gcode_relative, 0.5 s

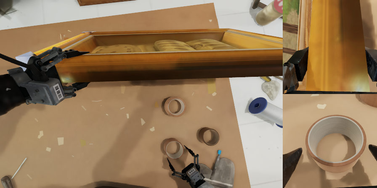R 234 -148 39, 55 53 -64, 69 -72 0, 101. L 515 194 367, 54 -56 -63, -81 -14 -57, 66. Camera 436 52 701, 8 0 -100, 13 -99 1

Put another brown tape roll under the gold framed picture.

T1 G91 G1 X10.7 Y9.7 Z-12.2 A0.0 B0.0 C0.0 S101.4
T2 G91 G1 X0.0 Y0.0 Z0.0 A0.0 B0.0 C0.0 S28.0
